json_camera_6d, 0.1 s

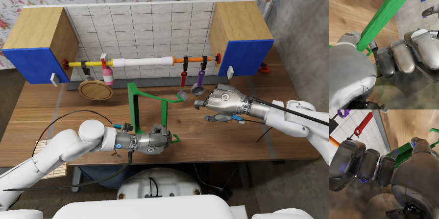R 137 8 748, -29 19 94, 67 74 6, 34, tips -47 -143 241, -43 -185 240, -19 -147 138, 2 -149 134, 22 -156 126. L -3 86 819, 37 -52 77, 93 22 -30, 17, tips -69 155 223, -69 182 225, -35 155 128, -17 158 123, 1 165 116. Camera 903, 0 -52 -85
{"right": {"position": [0.137, 0.008, 0.748], "rotation": [0.681, -0.647, 0.343, 0.673, 0.738, 0.057], "gripper": 0.034, "thumb": [-0.047, -0.143, 0.241], "index": [-0.043, -0.185, 0.240], "middle": [-0.019, -0.147, 0.138], "ring": [0.002, -0.149, 0.134], "little": [0.022, -0.156, 0.126]}, "left": {"position": [-0.003, 0.086, 0.819], "rotation": [0.009, -0.825, -0.565, 0.929, 0.216, -0.301], "gripper": 0.017, "thumb": [-0.069, 0.155, 0.223], "index": [-0.069, 0.182, 0.225], "middle": [-0.035, 0.155, 0.128], "ring": [-0.017, 0.158, 0.123], "little": [0.001, 0.165, 0.116]}}

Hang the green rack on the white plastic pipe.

{"right": {"position": [0.176, 0.008, 0.743], "rotation": [0.738, -0.520, 0.430, 0.550, 0.833, 0.064], "gripper": 0.037, "thumb": [-0.047, -0.143, 0.241], "index": [-0.043, -0.185, 0.240], "middle": [-0.019, -0.147, 0.138], "ring": [0.002, -0.150, 0.134], "little": [0.022, -0.156, 0.126]}, "left": {"position": [-0.005, 0.091, 0.797], "rotation": [-0.153, -0.810, -0.565, 0.919, 0.093, -0.383], "gripper": 0.000, "thumb": [-0.069, 0.155, 0.223], "index": [-0.069, 0.182, 0.225], "middle": [-0.035, 0.155, 0.128], "ring": [-0.017, 0.158, 0.123], "little": [0.001, 0.165, 0.116]}}
